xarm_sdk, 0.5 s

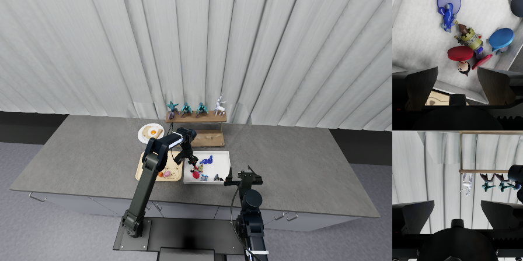R 244 -236 276, 100 3 -6, -3 100 -1, 84. L 380 4 77, -20 -22 -96, -85 -45 28, 57. Camera -107 -34 987, 63 2 -77, 2 -100 0
right.set_servo_cartesian([243.7, -236.0, 276.1, -171.8, 86.4, -170.0])
right.set_gripper_position(850)
left.set_servo_cartesian([379.6, 3.5, 76.9, 163.7, -5.4, -60.6])
left.set_gripper_position(576)

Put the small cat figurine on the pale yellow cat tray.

right.set_servo_cartesian([243.7, -236.1, 276.3, -171.8, 86.4, -169.9])
left.set_servo_cartesian([380.7, -8.3, 74.9, 163.3, -3.8, -60.0])
left.set_gripper_position(592)
